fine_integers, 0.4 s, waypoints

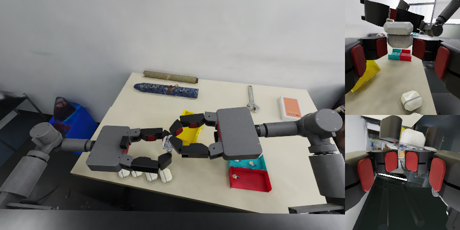R 476 21 951, 0 99 -14, -99 -2 -14, 3. L 453 16 899, -5 -100 -1, -100 5 0, 34. Base. Camera 138 0 1439, 67 2 -74, 2 -100 -1
47564,2073,95085,-13835,11984,10383,265,45310,1579,89932,11778,-12367,11695,3393,0,0,0

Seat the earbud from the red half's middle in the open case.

47547,1560,95095,-13400,12508,10873,8663,45141,1588,90039,11722,-12375,11557,2405,-68,-52,-1
